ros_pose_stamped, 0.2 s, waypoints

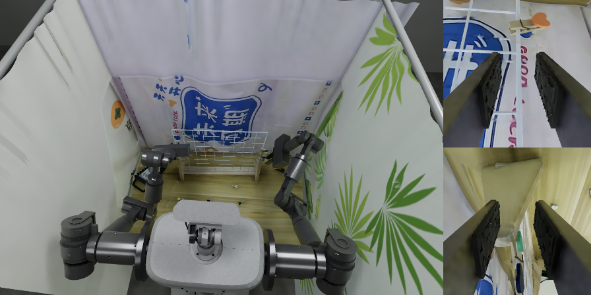R 596 -278 211, 9 37 -92, -99 11 -5, 26. L 567 220 353, 69 8 -72, -13 99 -1, 26. Camera -159 -36 1514, 53 1 -85, 7 -100 2
right_pose: {position: {x: 0.5956, y: -0.2777, z: 0.2107}, orientation: {x: -0.657, y: 0.728, z: 0.111, w: 0.159}}
right_gripper: {position: 0.0262}
left_pose: {position: {x: 0.5666, y: 0.2203, z: 0.3527}, orientation: {x: -0.060, y: 0.925, z: 0.020, w: 0.374}}
left_gripper: {position: 0.0260}

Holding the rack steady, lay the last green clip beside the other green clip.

right_pose: {position: {x: 0.5992, y: -0.2672, z: 0.2117}, orientation: {x: -0.657, y: 0.724, z: 0.123, w: 0.170}}
right_gripper: {position: 0.0253}
left_pose: {position: {x: 0.5681, y: 0.2211, z: 0.3535}, orientation: {x: -0.058, y: 0.926, z: 0.026, w: 0.372}}
left_gripper: {position: 0.0000}
